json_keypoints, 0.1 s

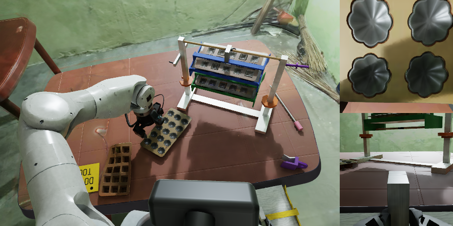R 140 -162 44, 97 24 -3, 24 -97 -1, 14. L 473 228 16, 0 1 -100, -86 51 1, 82. Camera -4 -11 851, 54 17 -82, 9 -99 -14
{"right": {"points": [23.7, -191.3, 48.1, 135.8, -145.5, 44.2, 144.1, -178.5, 43.8]}, "left": {"points": [472.4, 226.8, 136.1, 428.8, 254.2, 16.4, 516.3, 202.2, 15.9]}}

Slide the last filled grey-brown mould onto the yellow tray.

{"right": {"points": [23.9, -191.3, 48.2, 137.7, -152.3, 44.2, 142.6, -171.7, 43.9]}, "left": {"points": [459.6, 215.6, 136.3, 414.0, 239.4, 16.4, 505.1, 192.7, 16.2]}}
